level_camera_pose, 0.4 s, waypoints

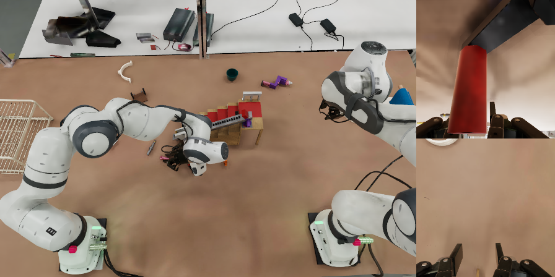R 461 920 570, 0 100 0, 15 -1 -99, 48. L -207 1188 483, -76 63 16, -21 0 -98, 29. Camera 1206, -1 90 44, 100 1 0
R615730392500600500515499401048 L448797371424563516479500402029

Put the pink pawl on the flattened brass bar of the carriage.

L448797371425564516480501402029
